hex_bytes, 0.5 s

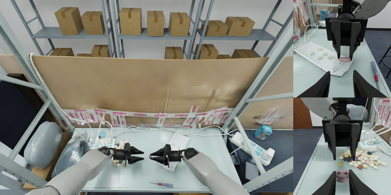R 40 808 337, -99 13 3, 2 0 100, 18. L -18 809 342, 99 12 0, 0 0 -100, 31. Base. Camera 944, 1 71 71, 100 -1 0

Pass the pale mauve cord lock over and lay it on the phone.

8398008918298227ECE077EA80A80B80B7F57EAA3A800800800
